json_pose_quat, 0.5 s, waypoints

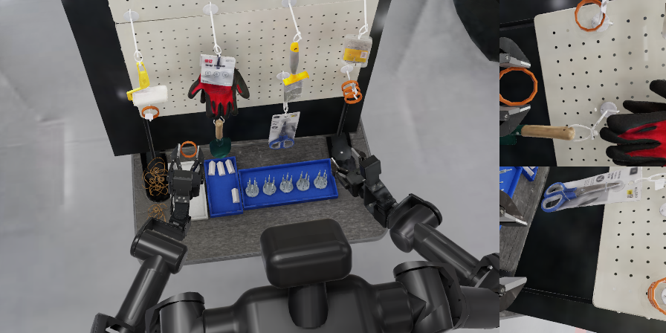R 520 -231 206, 91 30 -28, 32 -95 4, 61. L 551 192 296, 98 -19 -7, -20 -98 -10, 44. Camera -262 144 1761, 45 -6 -89, -14 -99 0
{"right": {"position": [0.520, -0.231, 0.206], "rotation": [0.080, -0.788, -0.145, -0.593], "gripper": 0.061}, "left": {"position": [0.551, 0.192, 0.296], "rotation": [0.033, 0.723, -0.106, 0.682], "gripper": 0.044}}

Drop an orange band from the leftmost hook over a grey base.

{"right": {"position": [0.532, -0.246, 0.284], "rotation": [0.036, -0.638, -0.043, -0.768]}, "left": {"position": [0.542, 0.084, 0.186], "rotation": [0.062, 0.866, -0.200, 0.453], "gripper": 0.000}}
